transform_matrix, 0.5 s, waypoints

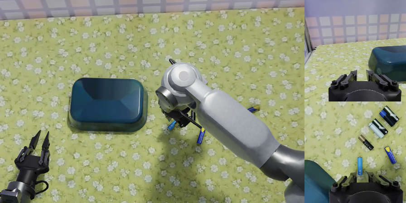R 467 -130 44, -1 3 -100, -76 -65 -1, 25. L 453 245 72, 92 -21 -34, -22 -97 0, 25. Camera 150 -45 1223, 31 -2 -95, -7 -100 0
right matrix: 0.649 -0.760 -0.013 0.467 -0.760 -0.649 0.029 -0.130 -0.031 -0.009 -0.999 0.044; gripper: 0.025
left matrix: 0.332 -0.224 0.916 0.453 -0.075 -0.975 -0.211 0.245 0.940 0.001 -0.340 0.072; gripper: 0.025

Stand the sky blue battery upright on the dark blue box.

right matrix: 0.634 -0.773 -0.020 0.475 -0.772 -0.635 0.025 -0.140 -0.032 0.000 -0.999 0.046
left matrix: 0.334 -0.222 0.916 0.452 -0.078 -0.975 -0.208 0.247 0.939 -0.002 -0.343 0.071
